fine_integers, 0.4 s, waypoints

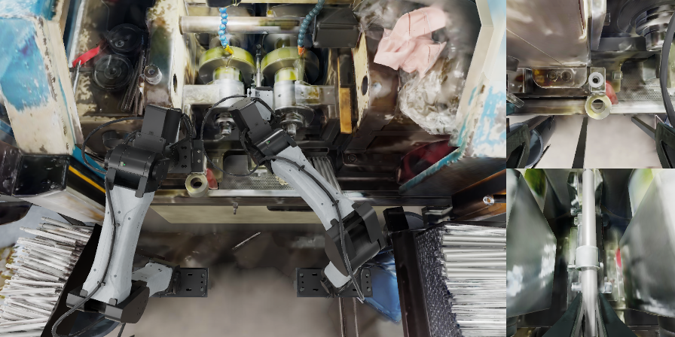R 418 -17 203, 71 0 -70, 0 -100 1, 12. L 275 176 308, 44 0 -90, 0 -100 0, 98. Camera -17 -1 1064, 32 0 -95, 0 -100 0
41813,-1735,20297,28925,18,12121,1206,27452,17599,30830,-30571,17,-7087,9806

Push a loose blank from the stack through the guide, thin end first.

41496,-1648,20206,28949,50,11999,3424,27445,17608,30837,-30566,14,-7087,9820
